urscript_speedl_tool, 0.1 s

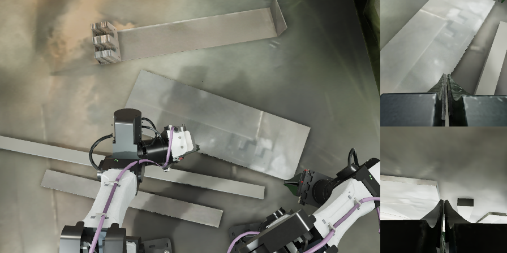R 243 993 132, -23 96 18, -34 9 -94, 1. L 12 955 215, 91 33 23, 23 3 -97, 1. Camera 1027, 0 96 27, 100 0 0

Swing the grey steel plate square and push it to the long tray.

speedl(in_tool([0.000, 0.000, 0.000, -0.01, -0.03, 0.05]), a=5) # right
rq_move(252) # right
speedl(in_tool([0.040, 0.090, 0.109, -0.15, -0.02, -0.01]), a=5) # left
rq_move(251) # left
